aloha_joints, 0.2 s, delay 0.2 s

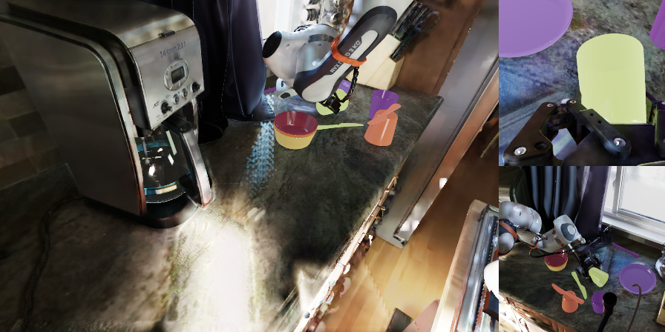R joints 6 36 -17 -103 -46 120 -54, 578 -260 24, -21 -72 -66, -96 26 3, 66. Camera 230 534 422, 51 -59 -63, -74 -67 2
[0.103, 0.620, -0.298, -1.801, -0.804, 2.102, -0.937, 0.75]

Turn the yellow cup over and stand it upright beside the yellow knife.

[0.115, 0.658, -0.301, -1.758, -0.836, 2.083, -0.899, 0.30]
